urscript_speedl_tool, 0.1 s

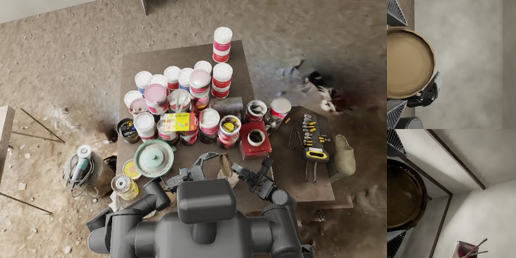R 111 1099 364, -79 -47 39, -30 85 44, 105. L 122 1106 349, 94 -18 31, 31 0 -95, 107. Camera 1443, -2 90 43, 100 2 0

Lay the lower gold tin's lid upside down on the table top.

speedl(in_tool([0.000, 0.000, 0.000, 0.00, 0.00, 0.00]), a=5) # right
rq_move(54) # right
speedl(in_tool([-0.003, -0.004, 0.022, 0.00, 0.00, 0.00]), a=5) # left
rq_move(0) # left
